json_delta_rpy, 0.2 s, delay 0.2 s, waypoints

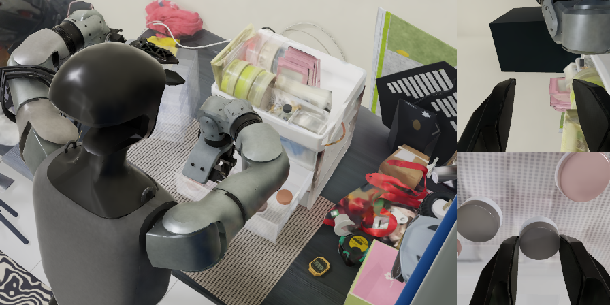R 269 21 93, 0 -1 -100, -12 99 -1, 29. L 276 116 307, 11 -98 14, 10 -12 -99, 43. Camera -275 -425 1093, 47 37 -80, 61 -79 0

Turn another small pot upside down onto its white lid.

{"right": {"position": {"x": 1.6, "y": -0.8, "z": -1.1}, "rotation": {"roll": -0.4, "pitch": 0.4, "yaw": 0.2}, "grip": 0.46}, "left": {"position": {"x": 0.2, "y": 0.0, "z": 0.1}, "rotation": {"roll": 0.0, "pitch": -0.2, "yaw": 0.0}}}
